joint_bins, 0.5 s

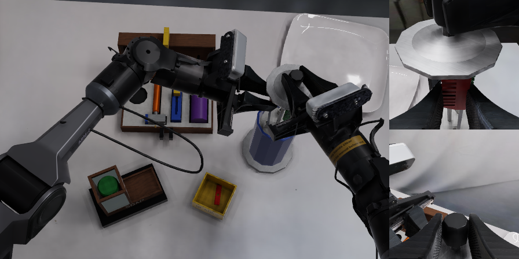R joints 7 73 -46 -63 -25 56, 382 -163 322, 86 48 -17, 49 -87 0, 23. L joints -29 126 -111 -70 61 87, 379 -129 254, -4 -93 -37, -100 3 1, 21. Camera 8 -37 985, 38 3 -92, 8 -100 0

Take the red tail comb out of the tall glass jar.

128 128 128 128 128 128 0 131 125 131 123 131 131 0
